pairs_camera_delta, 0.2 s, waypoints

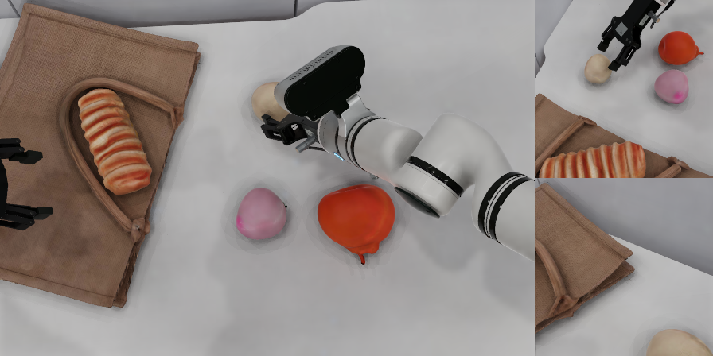R 31 -89 953, -38 -26 89, 80 -58 17, 58. L -254 7 793, 62 8 78, 26 92 -30, 59. Camera 932, 0 -30 -95

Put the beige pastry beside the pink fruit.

R: position x=-6 y=-5 z=+3 rotation rx=+0.1 ry=-0.1 rz=+0.3 grip=+1 | L: position x=+0 y=+0 z=+0 rotation rx=+0.1 ry=+0.1 rz=+0.1 grip=+1
